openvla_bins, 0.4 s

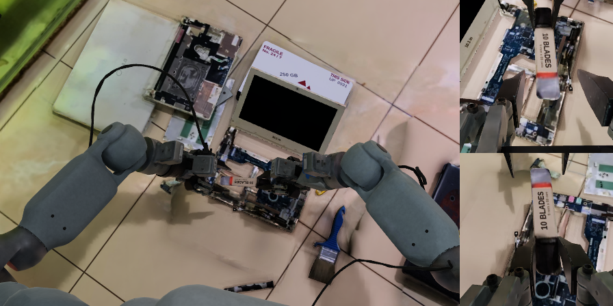R 71 70 1371, -67 14 73, 8 -96 27, 23. L -7 63 1354, 70 24 67, -9 96 -26, 50. Camera 1467, 0 -26 -97

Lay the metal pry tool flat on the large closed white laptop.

128 128 128 128 128 128 17 138 132 137 126 128 128 24
